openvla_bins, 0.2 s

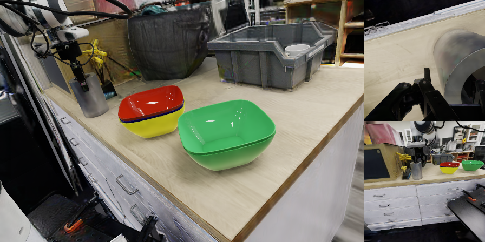R -369 -130 870, 20 86 47, -41 -36 84, 45. Camera 356, -20 -86 -48

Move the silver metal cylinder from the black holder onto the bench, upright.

128 128 128 128 128 128 130
